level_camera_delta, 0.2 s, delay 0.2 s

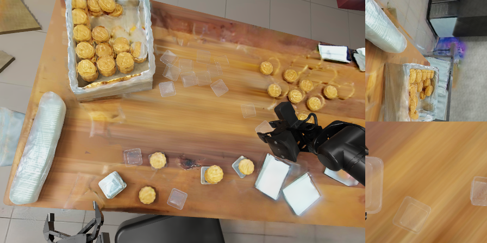R 491 817 153, -19 94 29, 77 -4 63, 61. L -169 716 -89, -22 25 94, 97 -2 24, 105. Camera 948, 19 96 20, 98 -19 0

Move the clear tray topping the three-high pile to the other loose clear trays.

R475522579502470496498
